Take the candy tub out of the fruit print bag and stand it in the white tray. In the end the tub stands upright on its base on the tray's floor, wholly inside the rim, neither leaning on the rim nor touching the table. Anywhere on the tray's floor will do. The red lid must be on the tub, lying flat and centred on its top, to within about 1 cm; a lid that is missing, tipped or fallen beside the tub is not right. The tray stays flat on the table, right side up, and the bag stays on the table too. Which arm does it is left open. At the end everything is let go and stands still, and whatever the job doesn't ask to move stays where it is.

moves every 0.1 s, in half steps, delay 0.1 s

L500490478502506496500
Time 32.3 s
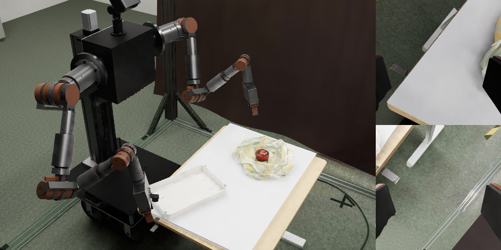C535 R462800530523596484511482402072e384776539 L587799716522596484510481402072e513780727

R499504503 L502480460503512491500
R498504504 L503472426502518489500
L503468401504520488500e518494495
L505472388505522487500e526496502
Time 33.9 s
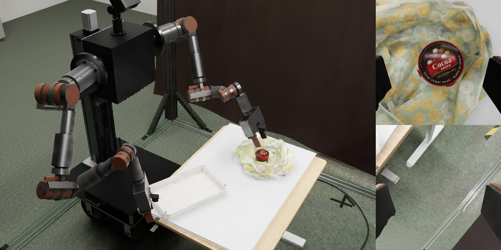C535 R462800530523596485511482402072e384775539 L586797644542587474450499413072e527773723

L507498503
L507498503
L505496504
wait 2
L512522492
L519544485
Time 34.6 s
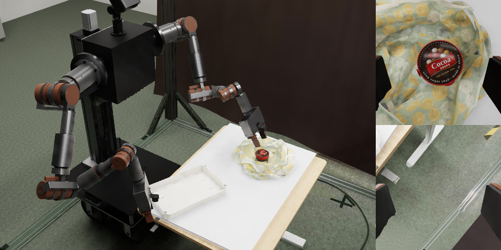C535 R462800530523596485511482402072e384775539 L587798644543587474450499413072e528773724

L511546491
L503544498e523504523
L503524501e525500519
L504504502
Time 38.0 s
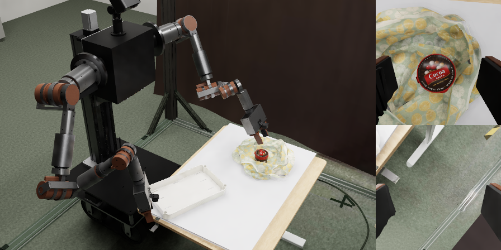C535 R462800530523596485511482402072e384775539 L588791641544586475451499413061e538767724

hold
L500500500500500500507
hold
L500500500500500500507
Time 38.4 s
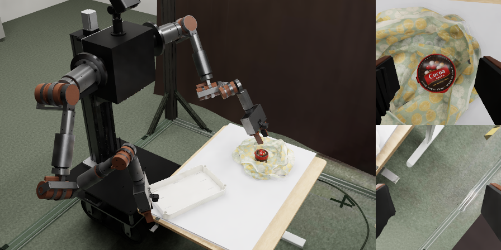C535 R462800530523596485511482402072e384775539 L588791641544586475451499413058e538767724

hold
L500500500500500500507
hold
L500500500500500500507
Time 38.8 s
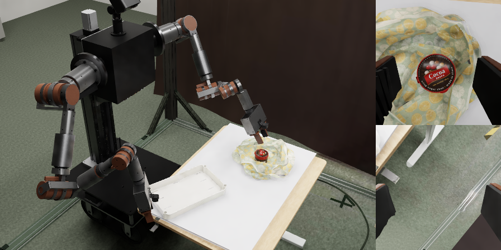C535 R462800530523596485511482402072e384775539 L588791641544586475451499413055e538767724

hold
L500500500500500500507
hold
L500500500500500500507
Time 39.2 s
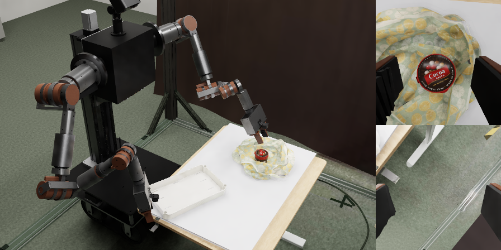C535 R462800530523596485511482402072e384775539 L588791641544586475451499413052e538767724

hold
L500500500500500500507
hold
L500500500500500500507
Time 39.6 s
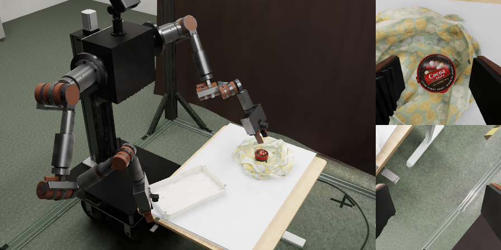C535 R462800530523596485511482402072e384775539 L588791641544586475451499413050e538767724

hold
L500500500500500500507
hold
L500500500500500500507
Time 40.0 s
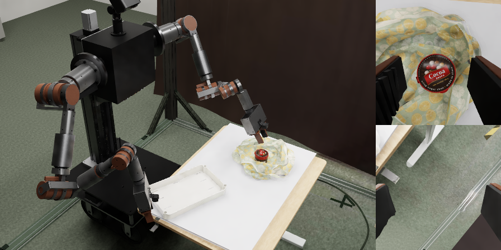C535 R462800530523596485511482402072e384775539 L588791641544586475451499413047e538767724

hold
L500500500500500500507
hold
L500500500500500500507
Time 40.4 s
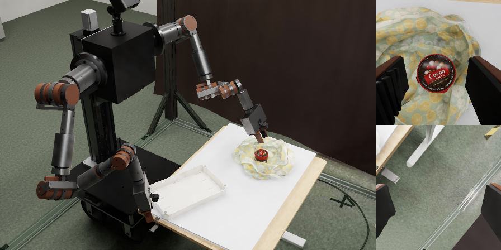C535 R462800530523596485511482402072e384775539 L588791641544586475451499413044e538767724

hold
L500500500500500500507
hold
L500500500500500500507
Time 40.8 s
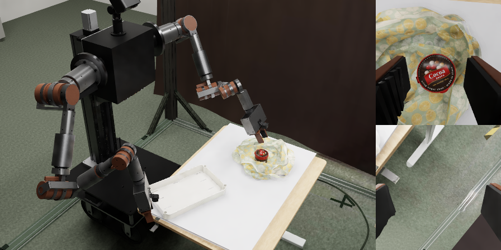C535 R462800530523596485511482402072e384775539 L588791641544586475451499413041e538767724

hold
L500500500500500500507
hold
L500500500500500500507
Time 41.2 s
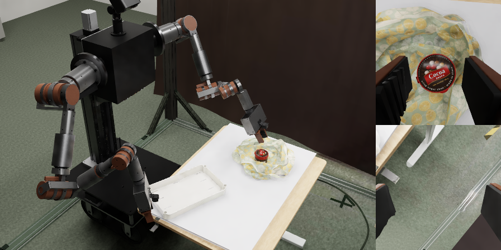C535 R462800530523596485511482402072e384775539 L588791641544586475451499413038e538767724

hold
L500500500500500500507
hold
L500500500500500500507
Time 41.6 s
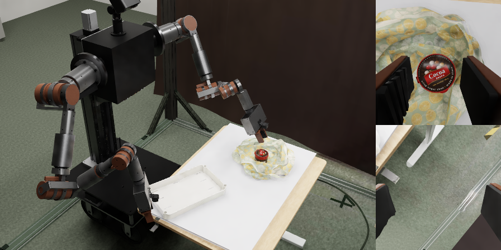C535 R462800530523596485511482402072e384775539 L588791641544586475451499413035e538767724

hold
L500500500500500500507
hold
L500500500500500500507
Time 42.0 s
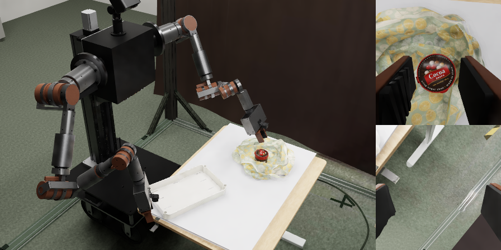C535 R462800530523596485511482402072e384775539 L588791641544586475451499413032e538767724

hold
L500500500500500500507
hold
L500500500500500500507
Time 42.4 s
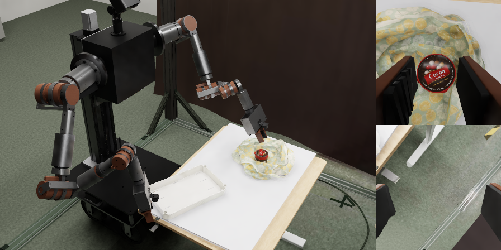C535 R462800530523596485511482402072e384775539 L588791641544586475451499413029e538767724

hold
L500500500500500500507
hold
L500500500500500500507
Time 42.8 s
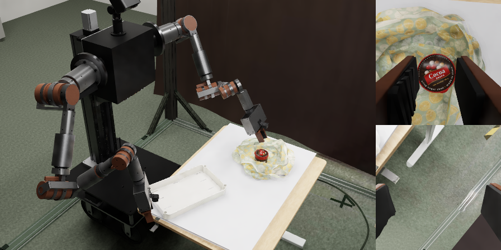C535 R462800530523596485511482402072e384775539 L588791641544586475451499413027e538767724

hold
L500500500500500500507
hold
L500500500500500500507
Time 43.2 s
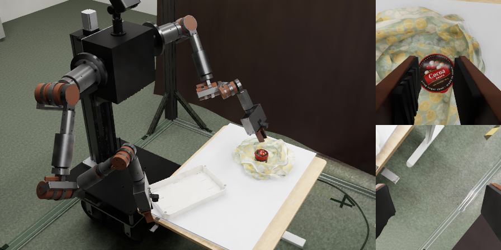C535 R462800530523596485511482402072e384775539 L588791641544586475451499413024e538767724

hold
L500500500500500500507
hold
L500500500500500500507
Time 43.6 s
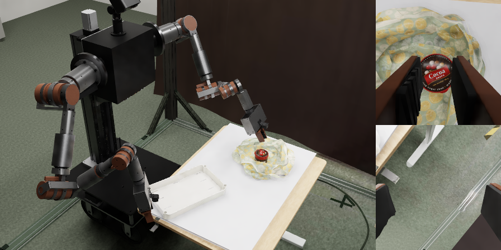C535 R462800530523596485511482402072e384775539 L588791641544586475451499413021e538767724

hold
L500500500500500500507
hold
L500500500500500500507
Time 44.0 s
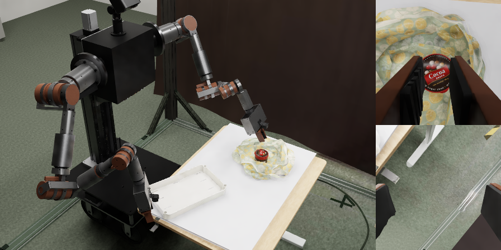C535 R462800530523596485511482402072e384775539 L588791641544586475451499413018e538767724

hold
L500500500500500500507
hold
L500500500500500500507
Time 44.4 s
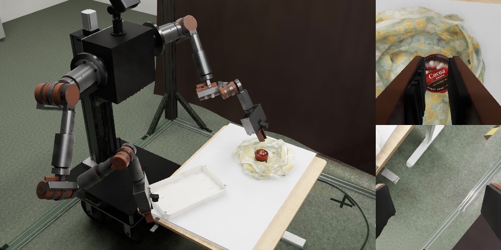C535 R462800530523596485511482402072e384775539 L588791641544586475451499413015e538767724

hold
L500500500500500500507
hold
L500500500500500500507
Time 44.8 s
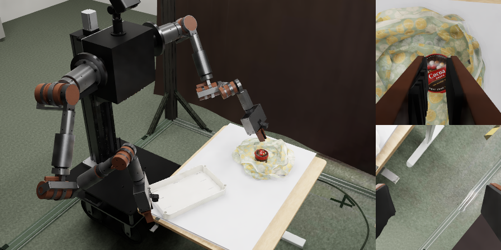C535 R462800530523596485511482402072e384775539 L588791641544586475451499413012e538767724

hold
L500500500500500500507
hold
L500500500500500500507
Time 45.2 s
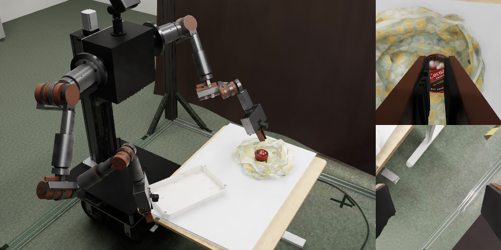C535 R462800530523596485511482402072e384775539 L588791641544586475451499413009e538768724

L501514502500500500540
L501528502500500500540
L501538504500500500540
L501544504500500500524
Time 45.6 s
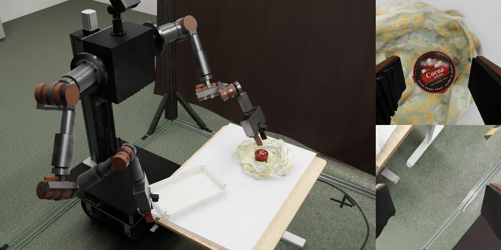C535 R462800530523596485511482402072e384775539 L588796641543586474451498413064e538769726

L501544504501500502508e506510520
L499542503e509506518
L501532502
L499524503
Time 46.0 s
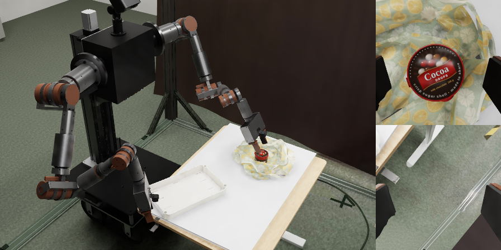C535 R462800530523596485511482402072e384775539 L588805641543587474451499413072e538771729

L501512502
hold
hold
hold
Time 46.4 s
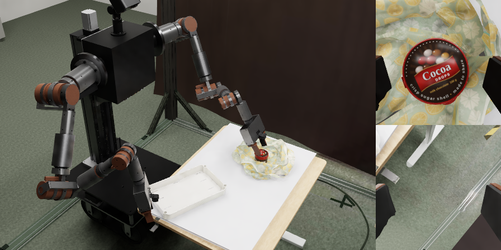C535 R462800530523596485511482402072e384775539 L588807642542587475451499413072e538772729

L502508499
L504516499
L504520499
L503520501
L501520502
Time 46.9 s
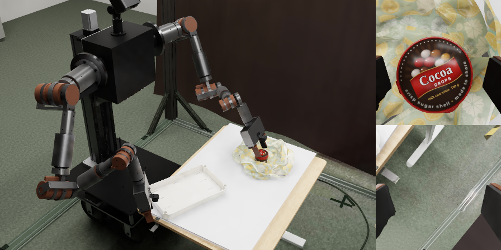C535 R462800530523596485511482402072e384775539 L588810641542587474450498413072e537773730

L500520500
L500520500
L500520500
L500510500502500499494e509498506
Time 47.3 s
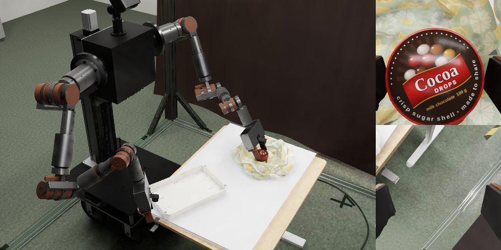C535 R462800530523596485511482402072e384775539 L589815641542587474451498413072e537773731

L498502501502500499494e511496505
L501500502500500500488
L501500502500500500488
L500500500500500500488
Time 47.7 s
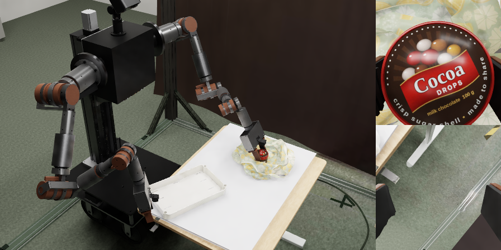C535 R462800530523596485511482402072e384775539 L589816642543587475451500413066e538773732

L499500498500500500494
L500500500500500500494
L500500500500500500494
L500500500500500500504
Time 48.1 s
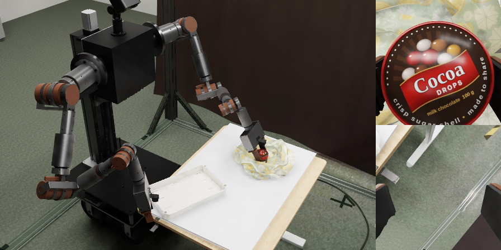C535 R462800530523596485511482402072e384775539 L589816642543587475451500413066e538773732

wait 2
L500482500
L500462500
L501436497
L499416498
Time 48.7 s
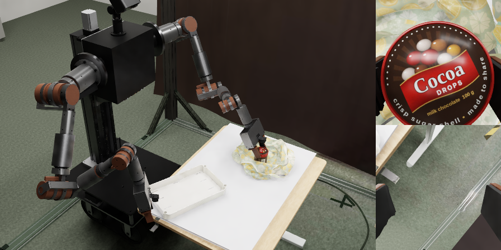C535 R462800530523596485511482402072e384775539 L588808642542587476451500413066e539771730

L494416494
L489422491
L493456493
L499490496
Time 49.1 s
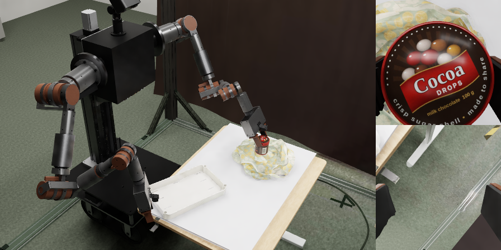C535 R462800530523596485511482402072e384775539 L588792641544586475451499413066e542767726

hold
hold
hold
hold
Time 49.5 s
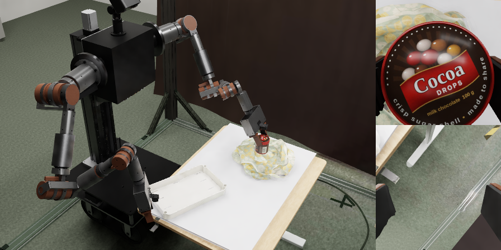C535 R462800530523596485511482402072e384775539 L588793641543587476451500413066e541766725

L482496491500508500500
L465492480500516500500
L438490465500522500500
L417488452500524500500
L405492445500528500500
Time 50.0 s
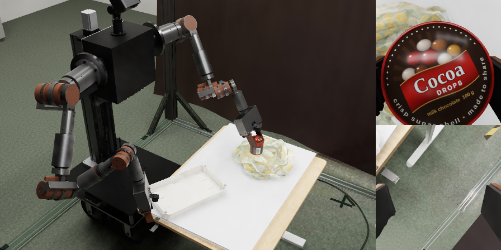C535 R462800530523596485511482402072e384775539 L575791634539587469439500421066e539766723

L400494444500530500500
L400498444498532501500e491492480
L400500444498534501500e498488482
L398504445500534500500
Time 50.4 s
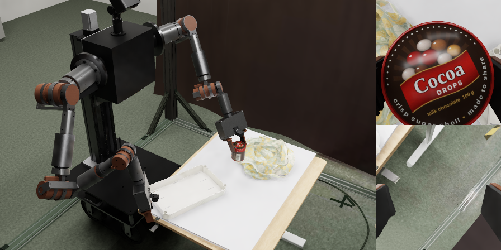C535 R462800530523596485511482402072e384775539 L553791622529587460421499439066e534766717

L403508445502536499500
L400514444500536500500
L401518446500534500500e486486476
L406528450500532500500e487484477
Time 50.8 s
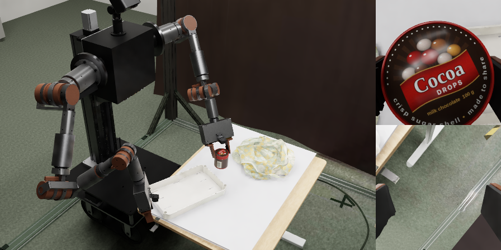C535 R462800530523596485511482402072e384775539 L531794610517587454407499462066e530764713

L412536451500532500500
L427546460500532500500
L444554470500530500500
L466552482502524499500
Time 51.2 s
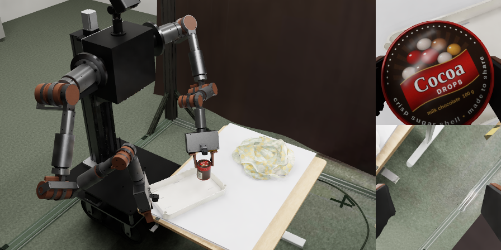C535 R462800530523596485511482402072e384775539 L515802600506586450401499486066e527762709

L480550492502522499500
L491540497500516500500
L498534501500510500500
L500528500
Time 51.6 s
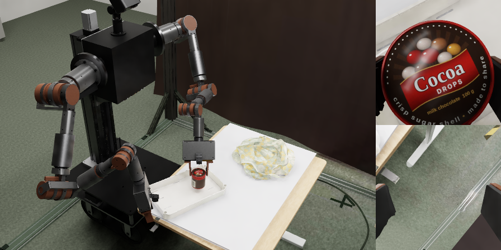C535 R462800530523596485511482402072e384775539 L511810599500586450400499498066e527763710

L500522500
L500516500e485510503
L500512500e485510503
L498508501
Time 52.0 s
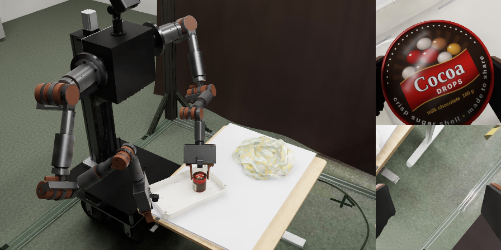C535 R462800530523596485511482402072e384775539 L512816599500587450400499500066e526765711

hold
hold
hold
L500500500500500500514
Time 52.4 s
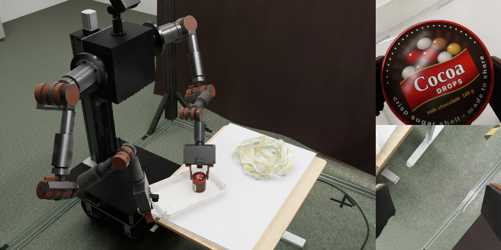C535 R462800530523596485511482402072e384775539 L512816599500586450400499500066e525765711

L500500500500500500507
hold
hold
hold
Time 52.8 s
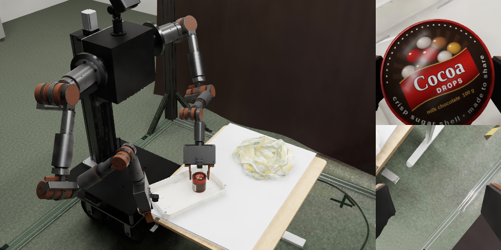C535 R462800530523596485511482402072e384775539 L512816599500586450400499500072e525765711

hold
L500488500
L500476500
L499462503
L499450506
L500436514
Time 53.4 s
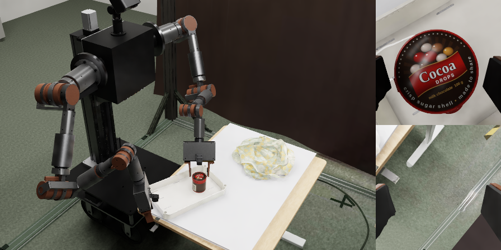C535 R462800530523596485511482402072e384775539 L511808600499587450400500500072e526764711

L501428526
L500440529
L500456529
L501476516
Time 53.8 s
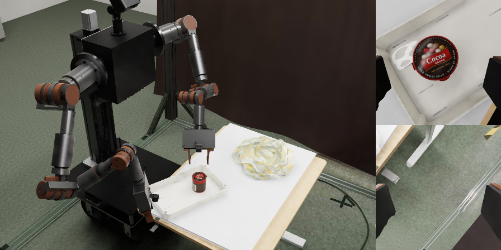C535 R462800530523596485511482402072e384775539 L511796605499586450400500500072e529763711

L501494502
hold
hold
hold
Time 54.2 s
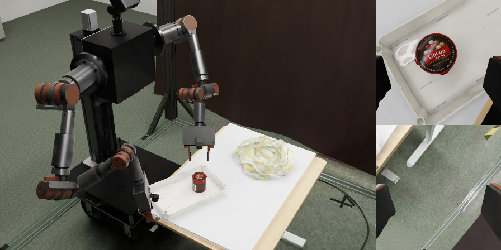C535 R462800530523596485511482402072e384775539 L511795607499586450400500500072e530763712

hold
hold
hold
hold
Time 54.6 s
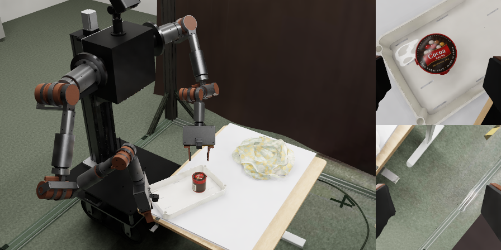C535 R462800530523596485511482402072e384775539 L511795607499586450400500500072e530763712

hold
hold
hold
hold
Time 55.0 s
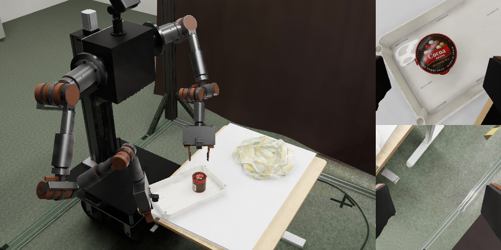C535 R462800530523596485511482402072e384775539 L511795607499586450400500500072e530763712

hold
hold
hold
hold
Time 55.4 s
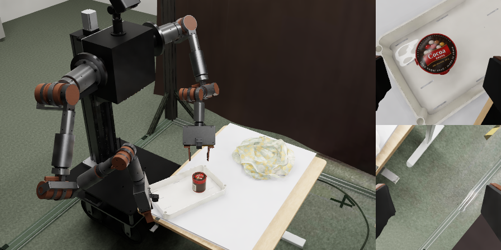C535 R462800530523596485511482402072e384775539 L511795607499586450400500500072e530763712

done
